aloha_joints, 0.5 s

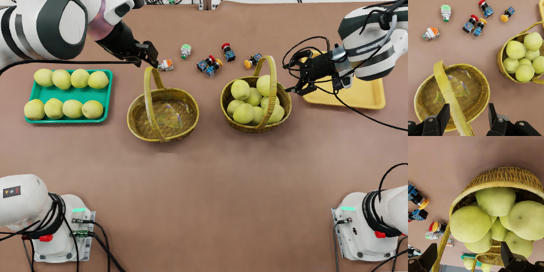R joints 17 2 0 -143 77 138 41, 455 -267 159, 10 70 -71, -99 1 -13, 88. L joints 15 -30 -46 -133 -41 121 5, 385 184 351, 11 -34 -93, -30 -90 30, 56. Camera -53 20 938, 35 1 -94, -1 -100 -1
[0.256, -0.518, -0.795, -2.315, -0.720, 2.117, 0.095, 0.63, 0.291, 0.029, -0.004, -2.497, 1.339, 2.410, 0.709, 1.00]

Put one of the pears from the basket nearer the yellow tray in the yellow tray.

[0.309, -0.398, -0.967, -2.196, -0.694, 2.228, -0.115, 0.63, 0.297, 0.057, 0.009, -2.481, 1.392, 2.445, 0.699, 1.00]
